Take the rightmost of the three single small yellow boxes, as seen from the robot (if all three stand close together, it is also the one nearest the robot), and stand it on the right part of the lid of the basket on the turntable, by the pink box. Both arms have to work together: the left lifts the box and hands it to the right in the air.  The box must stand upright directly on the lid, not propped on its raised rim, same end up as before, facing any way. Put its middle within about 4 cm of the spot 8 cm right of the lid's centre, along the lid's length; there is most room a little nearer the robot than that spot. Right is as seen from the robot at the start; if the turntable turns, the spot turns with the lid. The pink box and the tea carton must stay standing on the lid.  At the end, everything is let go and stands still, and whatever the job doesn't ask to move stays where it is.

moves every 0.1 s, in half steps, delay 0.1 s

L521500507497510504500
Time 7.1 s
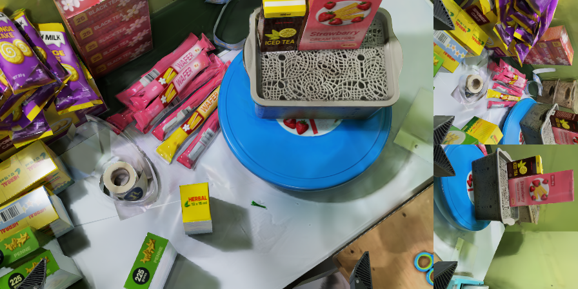C572 R567696280506527596600501493108e551670132 L427696282538557573589499455108e410661154

L540500515493520511500
L559494523494528515500e397510580
L566496526492532515500e392512605
L568500524490534517500
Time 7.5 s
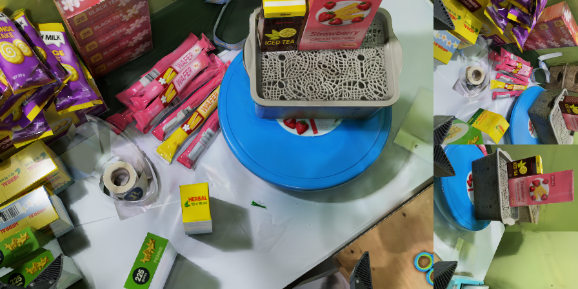C572 R567696280506527596600501493108e551670132 L435697285543564564582502443108e398662165

L568498528492534517500
L570498525492534515500
L566502526492534515500
L566506524492534515500e458482659
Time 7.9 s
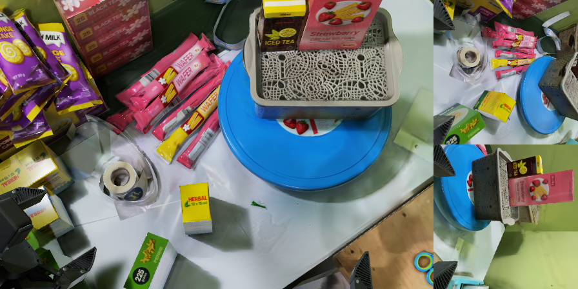C572 R567696280506527596600501493108e551670132 L448698289548574547566506425108e382665193

L566510524492532517500e470470657
L560514525492532517500
L562514524492532517500
L561518518490532517500
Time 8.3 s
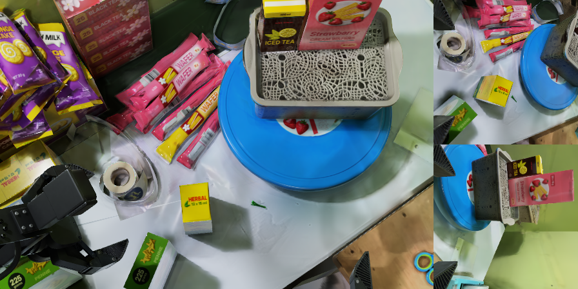C572 R567696280506527596600501493108e551670132 L461702293548582531546506411108e378660224

L565518518492532515500
L555520519492530515500e530454609
L546518514494524513500e530458589
L532514514496518513500
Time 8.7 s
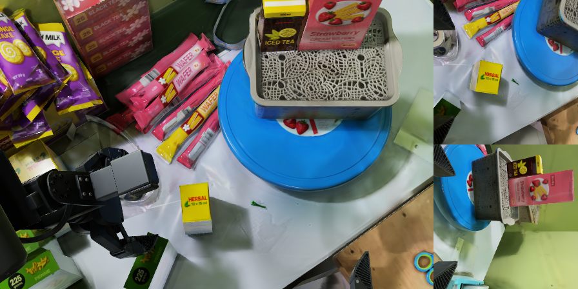C572 R567696280506527596600501493108e551670132 L473706296544588515526504403108e383654246

L521506505497512506500
L517506504499508504500
L517510506499508504500
L521510503497510504500e516478532
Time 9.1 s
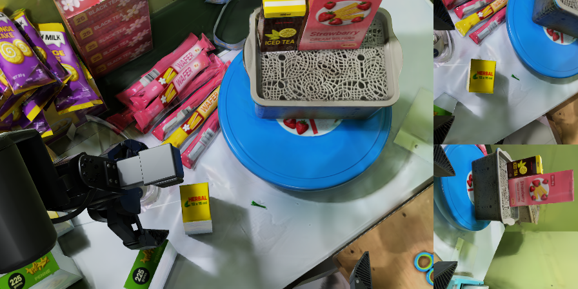C572 R567696280506527596600501493108e551670132 L478708297541591509517502402108e387650255

L515508504497508504500e512476529
L509504507499506504500
L510504503498506502500
L512506500498506502500
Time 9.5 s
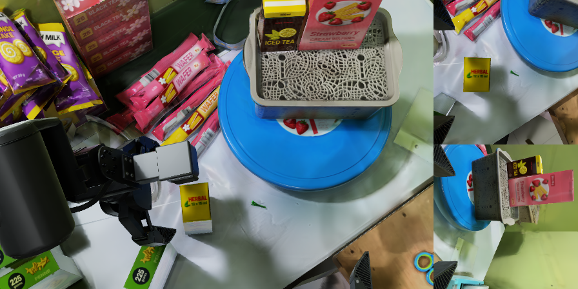C572 R567696280506527596600501493108e551670132 L481710297539592505512501401108e390647260

L510506503
L510506503498504502500
L506504501e504478516
Le500480512
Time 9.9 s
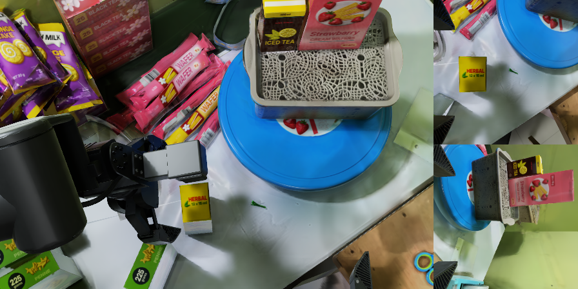C572 R567696280506527596600501493108e551670132 L483711297538593503509500400108e392646262

L495498507
hold
hold
hold
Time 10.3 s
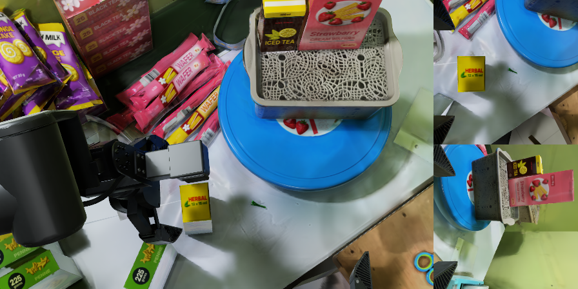C572 R567696280506527596600501493108e551670132 L483711298538593503508500400108e392644263

hold
L508520499
L514540500
L519552493500502502479
L515546494500500502479
L515536492498500500482
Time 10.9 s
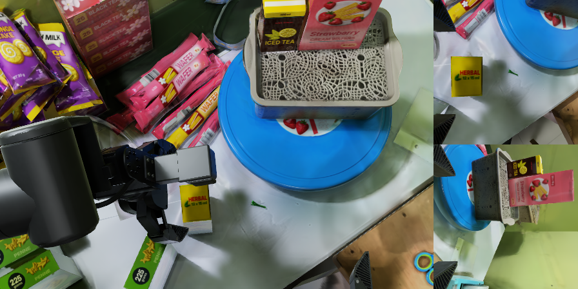C572 R567696280506527596600501493108e551670132 L485718298537593504509501400100e394647263

L508522497498500500492e505498505
L508518497e505494505
L506516501
L506518499
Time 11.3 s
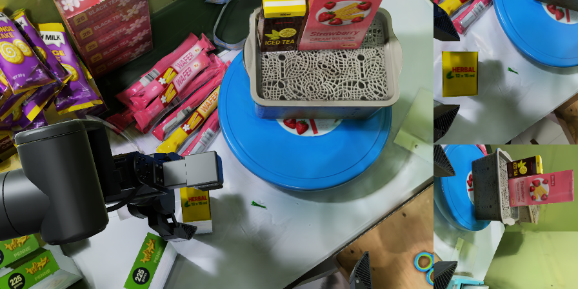C572 R567696280506527596600501493108e551670132 L487722298537593504509500400087e396648264

L508514499
L506514497
L506512497
L506512497
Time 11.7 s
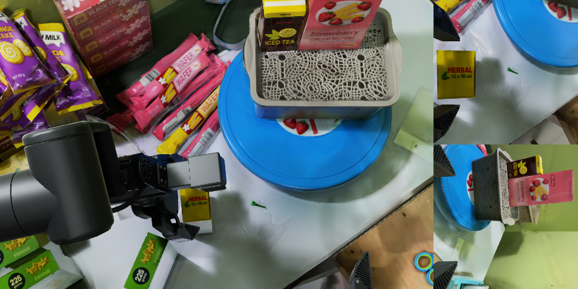C572 R567696280506527596600501493108e551670132 L488725298537593504509500400087e397649264

L506512497
L506508497500500500460
L504506498500500500460e501490506
L502504498500500500460e499488506
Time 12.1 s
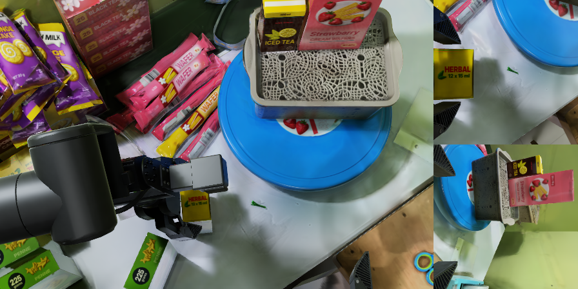C572 R567696280506527596600501493108e551670132 L489727298537593504509500400073e397649264

L498502500500500500460
L498502500500500500460
L498502500500500500460
hold
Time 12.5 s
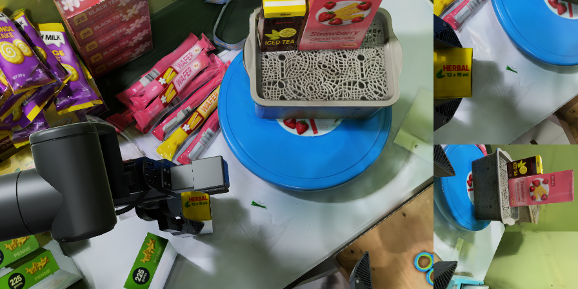C572 R567696280506527596600501493108e551670132 L489727298537593503508500400065e397648265

hold
R480498503500496500500 L498478500
R458496503500490500500 L498458500500496500490
R440494504500486500500e554492499 L504434503
R432492505500486500500e569492501 L511424507502496498490
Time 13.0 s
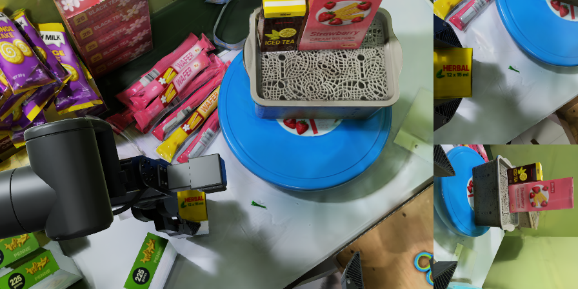C572 R562696280503527596600501497108e552670133 L487723297536593503510499401065e397647265

R426492505502482500500 L511420507
R426492505502482500500 L513420506504496498490
R430492505500484500500 L511420507504496498490
R428490507500486500500e537508519 L515420504501496496490e509462521
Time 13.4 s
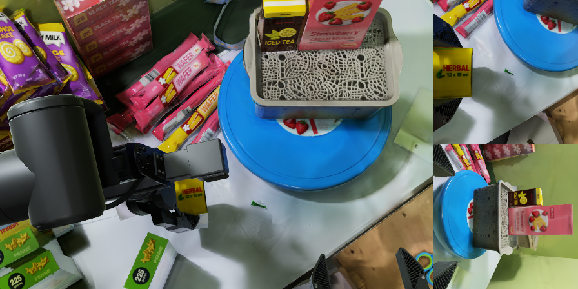C572 R548695281492527596600501508108e562669134 L487709297535594504514500401065e399644268

R430488507502486500500e537510523 L521424503501496496490e510438529
R426490505502482500500 L522424513504492498490
R430490507502484500500 L534434512504490499490
R430488507502484500500 L547440506502488498490
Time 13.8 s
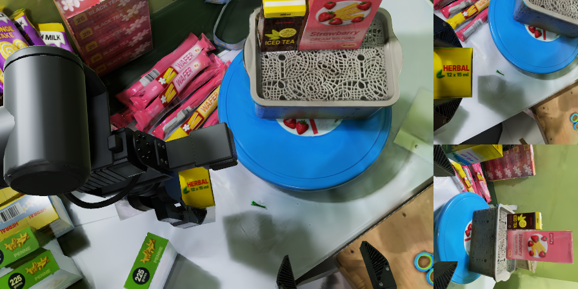C572 R534694282483527595598500518108e566671137 L491695297536593507519500402065e402635273

R434490506502486500500 L553456503500488498490
R444490505502488500500 L549472506500488500490e529438522
R456492504500490502500 L543482503500490500490e522440517
R474496501500494500500 L521488505
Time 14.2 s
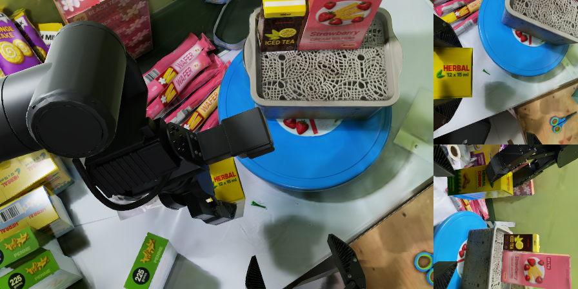C572 R523692283475526593596500526108e567675142 L501688297536593509527499404065e409627278

R480494503502494500500 L519494504502496500490
R478496503 L524496501
R478498503500496500500 L526494497500498500490e515468508
R482500500 L522494499500496500490e511464505
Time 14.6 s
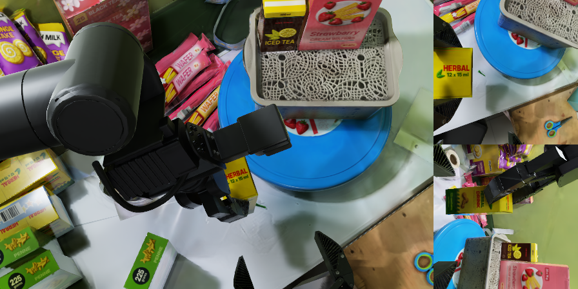C572 R518691283471526592595500530108e567676144 L505687298535593511530500405065e411623280

R486496502500496500500 L514494502
R486496502 L514496500
R488496502 L516494498500498498490
R488496502500496500500 L516494498
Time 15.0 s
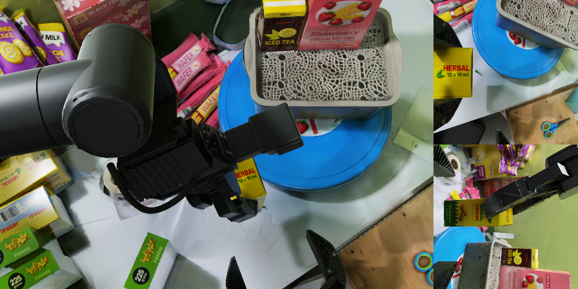C572 R515691283469526592595500532108e567677145 L507687298534593512532500405065e413618281

R488498504 L514496500500496500490e508480503
R492496503 L512496500e506478501
R496498501 L506494501
L504496499
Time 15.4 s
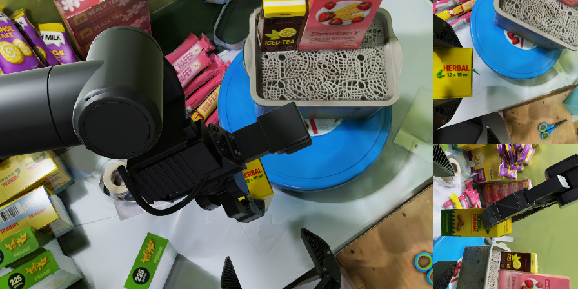C572 R514691284468526591594500533108e567678146 L509687298534593512534500406065e415616281

L504496498
L504496498
L504496498
L504496498
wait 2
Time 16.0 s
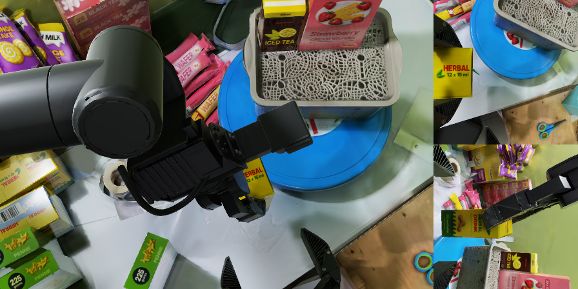C572 R514691284468526591594500533108e567678146 L509686298534593512534500406065e415616281

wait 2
R494504519
R489510538
R486510548502500502464
R485508542502498502464
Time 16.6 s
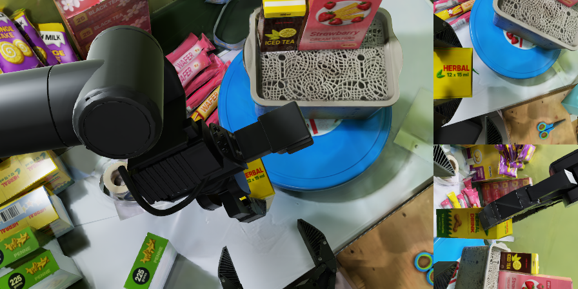C572 R513692288468526591594500533106e565681150 L509686298534593512534500406065e415616281

R486508534500498502468
R493504521500500502484
R494502517e513508525
R494504517e517508526
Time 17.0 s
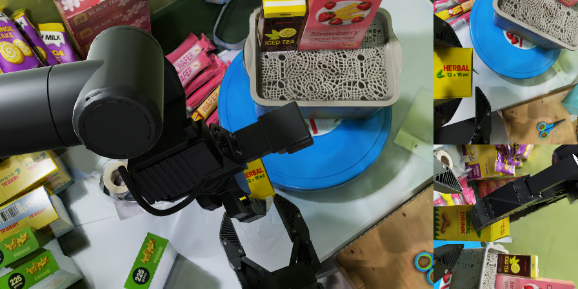C572 R511694294468525591594501533072e563685157 L509686298534593512534500406065e415616281

R494504517
R494506513
R496506513
R496506515
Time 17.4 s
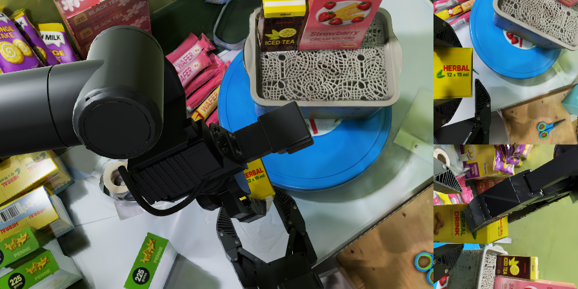C572 R510694297468525591594501533072e564686161 L509686298534593512534500406065e415616281

R495504511e515504520
R495504507500498500460e518502516
R499502504500498498460
R498502502500500500460
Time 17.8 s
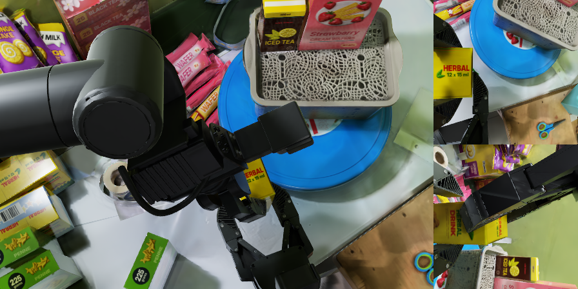C572 R509695299468525591594501533056e566687164 L509686298534593512534500406065e415616281

R500502500500500500460
R500502500500500500460
R500502500500500500460
hold
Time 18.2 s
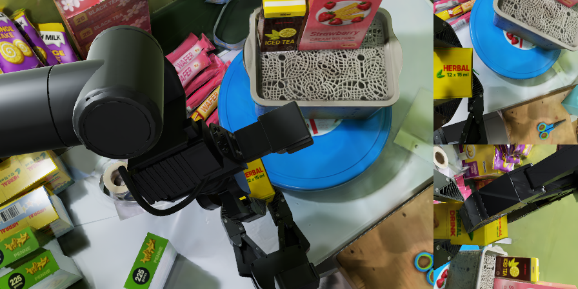C572 R509695300467525591594501533048e566687164 L509686298534593513534500406065e415616281

hold
L500500500500500498540
L498500498500500498540
L490500497500500500540
R500496500 L481502496500500502523
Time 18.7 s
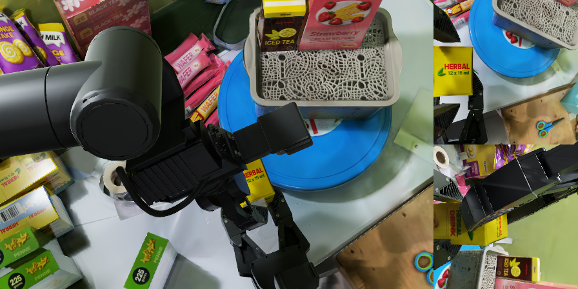C572 R509695300468525591594501533048e566687164 L509686297535593512534500406092e414616281

R509494509 L473500493500500500509
R520492518500504500490e514500516 L469498492
R542486531502508500490e515504524 L464496490
R554482541502510500490 L464498486e464490484
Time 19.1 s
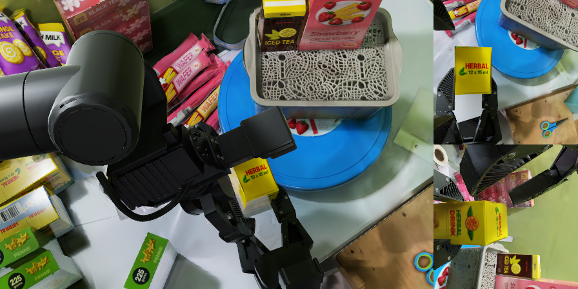C572 R511695301469526591595502532048e567687166 L504685296535593512534500406108e409616279

R560484547502512498490 L460496487e461488483
R561480549502512500490 L458496489
R560480547502512500490 L458498487
R563480548502512500490e513504539 L460496485
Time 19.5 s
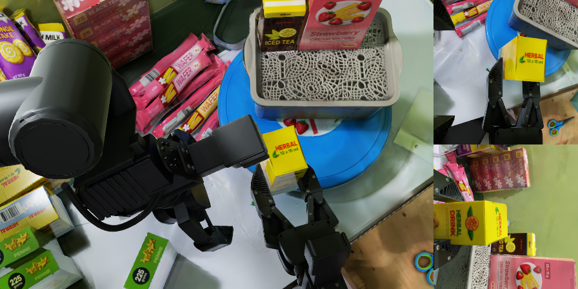C572 R522693310476526594597501525048e567688171 L497685293535593512534500406108e402615276

R561482549500512500490e518502542 L460496487
R565480550502512498490 L460496489
R561480551502512500490 L462496489
R559482549502514500490 L464496488
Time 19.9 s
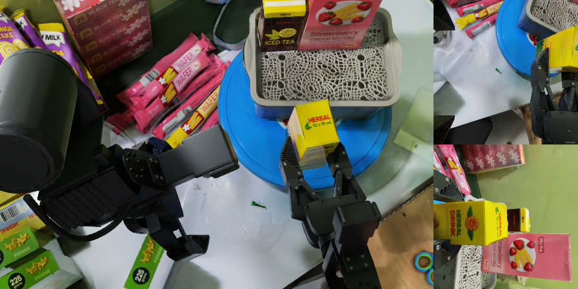C572 R534690319483526595599501517048e569689179 L489684290535593512534500406108e395615271

R559482551502514500490 L466496490
R557484553502516500490e510498549 L469498492
R557488555502514500490e517496552 L473498491
R554488556502510498490 L473498491e477490479
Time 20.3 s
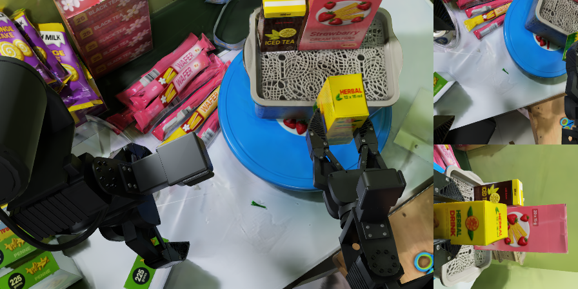C572 R545689328493526596600501507048e569690187 L483683288535593512534500406108e389614267

R552490558502508500490 L477498495e479488480
R548492560502506500490 L479500497
R542494559e521486552 L485500496
R535494552502504500490e524484545 L488500498
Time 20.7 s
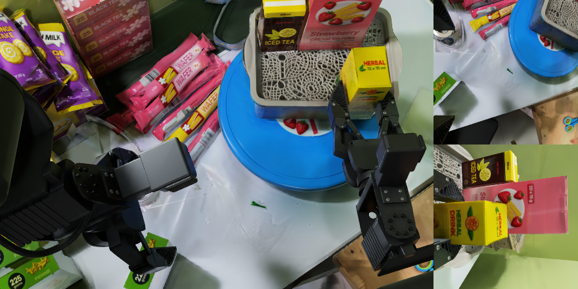C572 R554689339497526597600500503048e571688196 L479682287535593512534500406108e386613264

R529496541 L490500499
R513498525 L494500501
R511498521500502500490
R509498521
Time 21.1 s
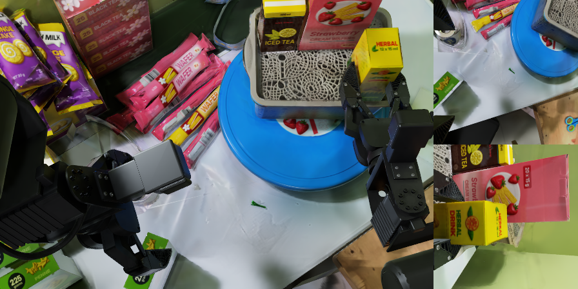C572 R559689346499526597600500501048e573686202 L478682286535593512534499406108e385613263

R509498521e512490519 Le498486496
R507498519e516490516 Le498486496
R510498517502502500490 L494500503
R508496513 L498502500
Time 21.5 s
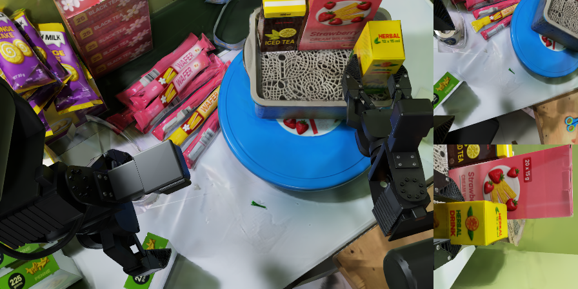C572 R560690350500526597600500500048e575685205 L478682286535593512534500406108e385612263

R505498511
R504496514
R504496514e512492513 L498500500
R503494510e515490510
